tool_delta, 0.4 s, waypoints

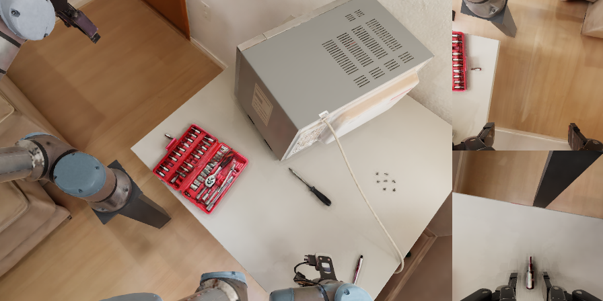R 246 904 -94, 0 100 1, -81 -1 59, 31. L -369 554 542, 10 98 15, -82 0 57, 88. Camera 928, 0 93 36, 100 0 0

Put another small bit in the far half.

R503500510500500499469 L500500500500500500499
